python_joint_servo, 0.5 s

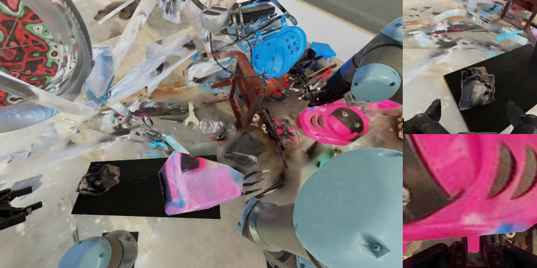R joints 54 -92 108 -111 -84 -38, 483 -450 222, 12 6 -99, -7 100 5, 18. L joints 154 -98 131 -102 -136 -77, 181 543 146, 53 -55 -64, -56 -80 22, 88. Camera 80 -11 759, 47 -1 -88, -2 -100 0
right.servo_j([0.947, -1.604, 1.892, -1.931, -1.460, -0.669])
right.gripper.move(0.018)
left.servo_j([2.692, -1.710, 2.285, -1.777, -2.377, -1.342])
left.gripper.move(0.088)

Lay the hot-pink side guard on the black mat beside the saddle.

right.servo_j([1.264, -1.873, 2.113, -1.891, -1.436, -0.455])
right.gripper.move(0.000)
